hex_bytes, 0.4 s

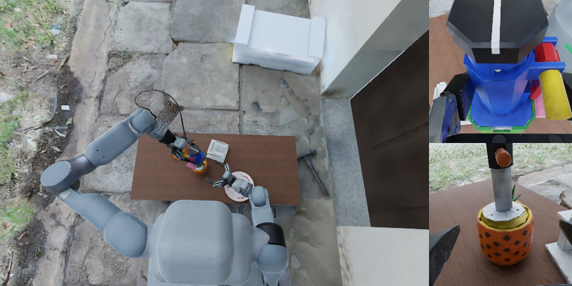R -28 1257 260, -83 24 51, 52 0 85, 99. L -91 1060 281, 72 60 -36, -44 -1 -90, 65. Camera 1529, 0 95 31, 100 0 0

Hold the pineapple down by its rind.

6AC7EC89F77681282200C800800800800800800685
